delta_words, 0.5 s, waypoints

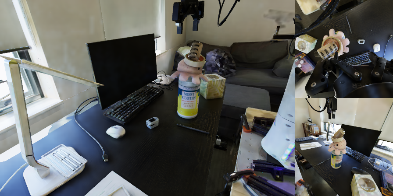R 156 56 678, 1 100 6, -79 4 -62, 88. Camera 483, -2 44 90, 100 5 0

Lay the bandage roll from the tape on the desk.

R right 29 down 22 away 37 tipaway 16 cw 34 tipleft 2
